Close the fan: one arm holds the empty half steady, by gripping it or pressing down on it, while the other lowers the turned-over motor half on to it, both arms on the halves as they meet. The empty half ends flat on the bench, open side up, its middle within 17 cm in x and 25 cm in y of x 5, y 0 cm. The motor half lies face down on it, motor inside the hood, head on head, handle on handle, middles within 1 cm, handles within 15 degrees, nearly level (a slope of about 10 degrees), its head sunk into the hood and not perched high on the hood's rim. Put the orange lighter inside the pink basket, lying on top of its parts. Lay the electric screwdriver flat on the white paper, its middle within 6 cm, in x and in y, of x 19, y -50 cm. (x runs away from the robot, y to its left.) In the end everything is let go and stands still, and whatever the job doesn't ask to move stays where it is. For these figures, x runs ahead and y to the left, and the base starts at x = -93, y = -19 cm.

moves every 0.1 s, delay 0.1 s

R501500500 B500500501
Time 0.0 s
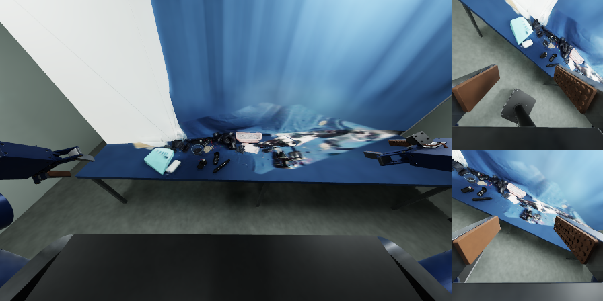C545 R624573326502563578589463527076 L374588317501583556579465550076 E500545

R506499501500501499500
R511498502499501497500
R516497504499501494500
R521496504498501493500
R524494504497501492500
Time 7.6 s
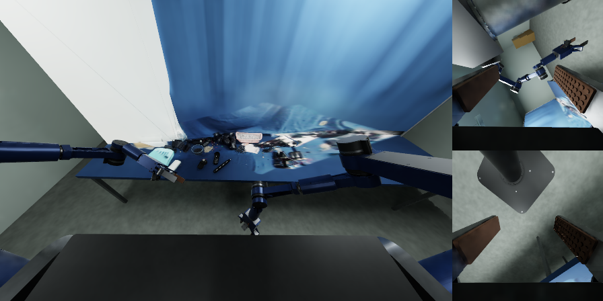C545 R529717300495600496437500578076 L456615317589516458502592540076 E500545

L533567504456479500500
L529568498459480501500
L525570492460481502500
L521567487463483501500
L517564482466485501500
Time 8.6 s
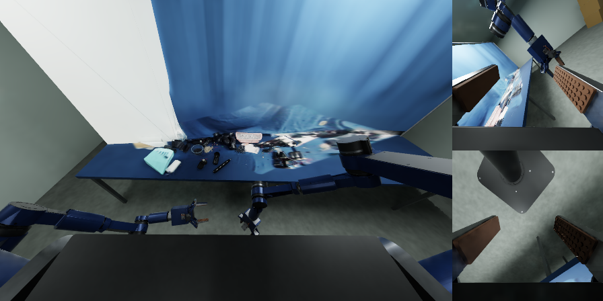C545 R529717300495600496437500578076 L477675309599501513509567426076 E500545

L503515491492497500500
L502507495496499500500
L500504498
L500503499
L500502499
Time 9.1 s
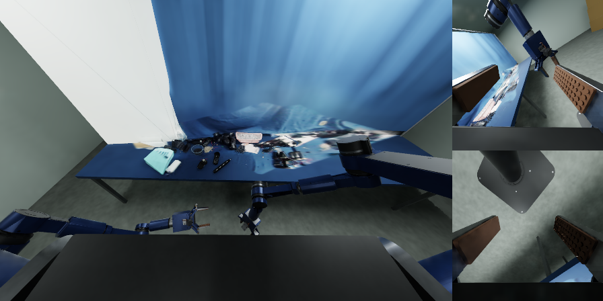C545 R529717300495600496437500578076 L478680306599502517512560421076 E500545

L500502498
L500503498
L500502499
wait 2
B505501502
B510502505
B515502506
B518503507
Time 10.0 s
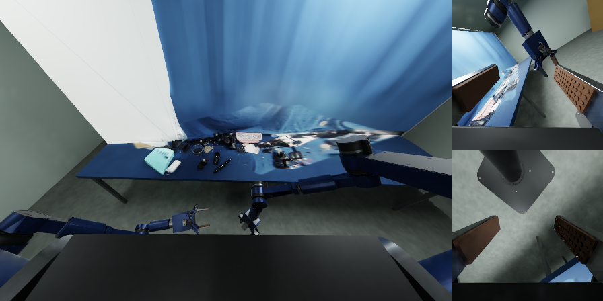C545 R528717301495600496437500578076 L478681306599503517512559420076 E500545

B519503508
B519503508
B519503508
B519503508
B519503508
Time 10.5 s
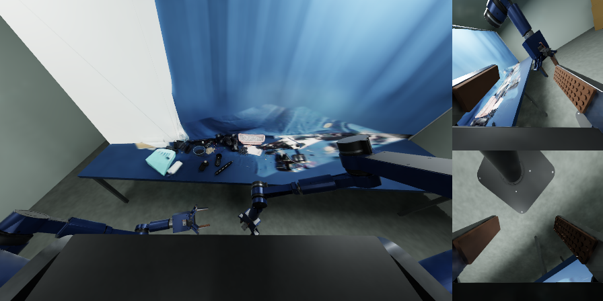C545 R533717300495600496436500577076 L483680305598503518513559420076 E500545

B519503508
B519503508
B519503508
B519503508
B519503508
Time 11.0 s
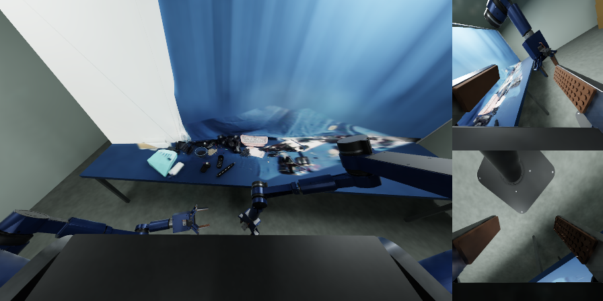C545 R533718305495600496437500577076 L482681311598503518513559420076 E500545

B519503508
B519503508
B519503508
B519503508
B519503508
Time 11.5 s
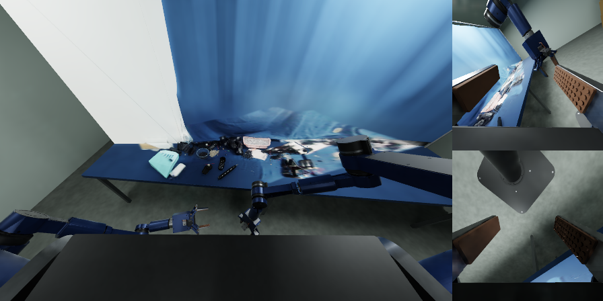C545 R528715304495600496437500577076 L477678309598503518513559420076 E500545

B519503508
B519503508
B519503508
B519503508
B519503508
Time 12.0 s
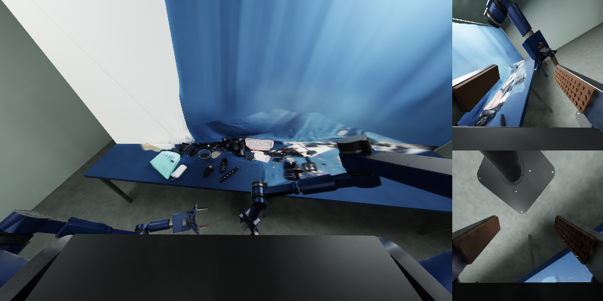C545 R528718304495600496437500577076 L478682309598503518513559420076 E500545

B519503508
B519503508
B519502508
B519502508
B519503508
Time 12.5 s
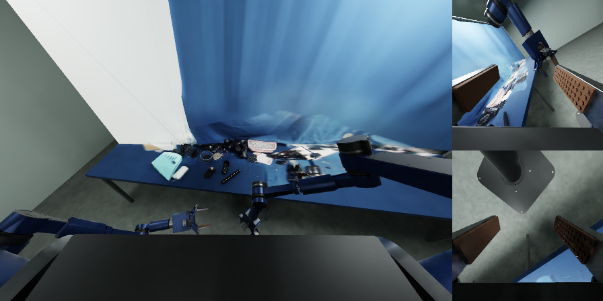C545 R531719301495600496437500578076 L481682307599503517512559420076 E500545

B519503508
B519503508
B519503508
B519503507
B519503508
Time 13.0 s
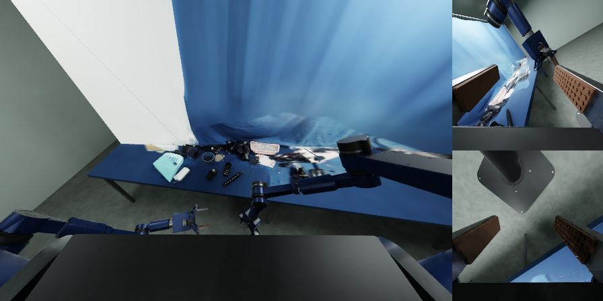C545 R537717304495600496437500578076 L486681310598503517512559420076 E500545

B519503508
B519503508
B519503508
B519503508
B519503508
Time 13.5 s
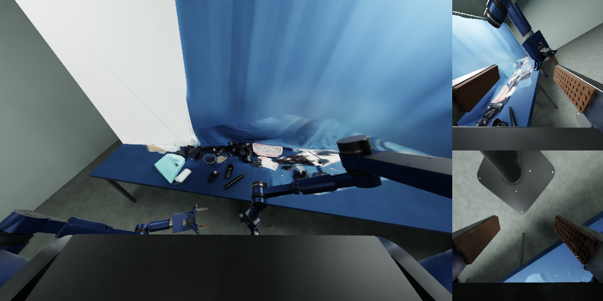C545 R533719305495600496437500578076 L482682310598503518513559420076 E500545

B519503508
B519503508
B519503508
B519503508
B519502508
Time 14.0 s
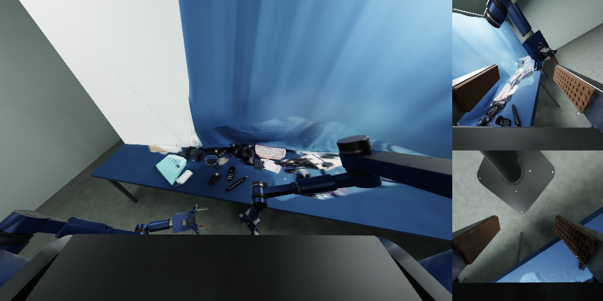C544 R528715302495600496439500580076 L477679309599503514510559420076 E500545

B519502508
B519502508
B519503508
B519503508
B519503508
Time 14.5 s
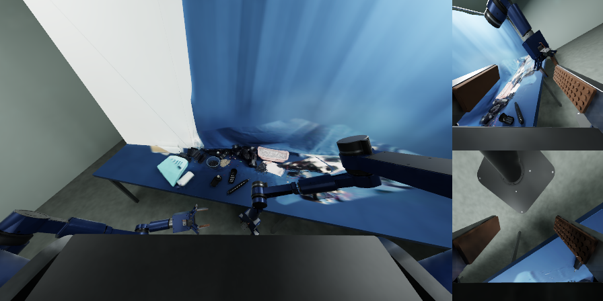C544 R533718303495600496438500578076 L483682309599503517512559420076 E500545

B519503508
B519503508
B519503508
B519503508
B519503508
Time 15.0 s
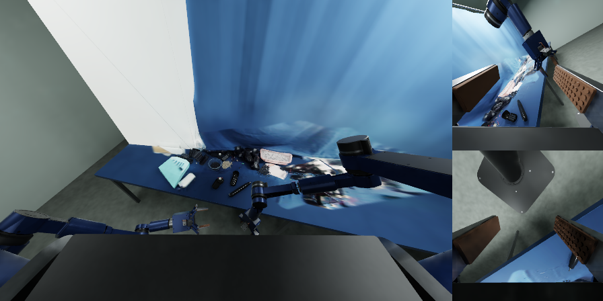C545 R533718304495600496437500578076 L483681309598503517513559420076 E500545

B519503508
B519503507
B519503507
B519503508
B520503508
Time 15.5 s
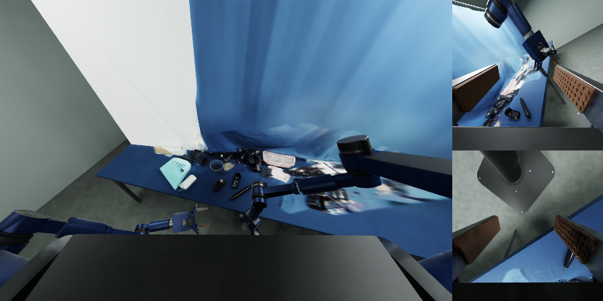C545 R529721301495600496436500577076 L479685305598503519514559420076 E500545

B520503508
B520502508
B519502508
B519502508
B519503508
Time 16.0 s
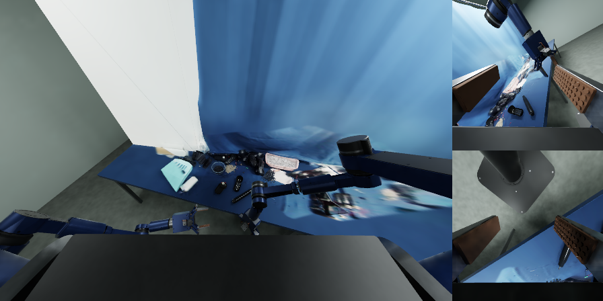C545 R534721302495600496436500577076 L484684307598503519514559420076 E500545

B519503508
B519503508
B519503508
B519503508
B519503508
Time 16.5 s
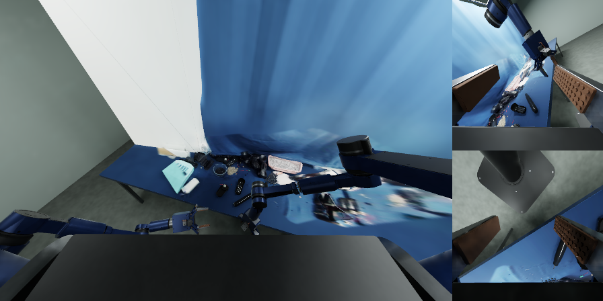C544 R534720303495600496436500577076 L483684308598503518513559420076 E500545

B519503508
B519503508
B519503508
B519503508
B519502508
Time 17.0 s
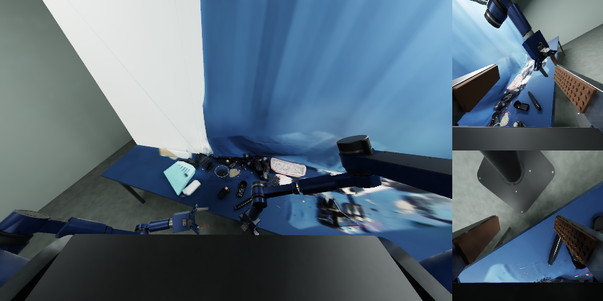C545 R532719303495600496438500578076 L481682309599503516512559420076 E500545

B519502508
B519502508
B519503508
B519503508
B519503508
